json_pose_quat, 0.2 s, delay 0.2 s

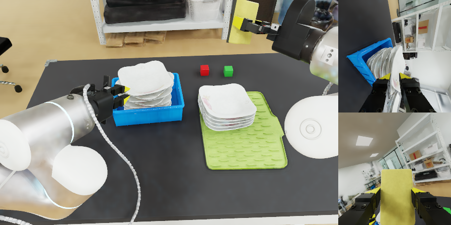R 710 -159 347, 77 63 -7, 56 -72 -41, 56. L 699 159 145, 81 -42 -40, 36 -18 91, 16. Camera 91 32 686, 70 0 -71, -3 -100 -3
{"right": {"position": [0.710, -0.159, 0.347], "rotation": [0.360, -0.725, -0.096, -0.579], "gripper": 0.056}, "left": {"position": [0.699, 0.159, 0.145], "rotation": [0.466, 0.715, 0.437, 0.284], "gripper": 0.016}}

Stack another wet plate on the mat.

{"right": {"gripper": 0.015}, "left": {"position": [0.705, 0.154, 0.142], "rotation": [0.467, 0.716, 0.436, 0.281]}}
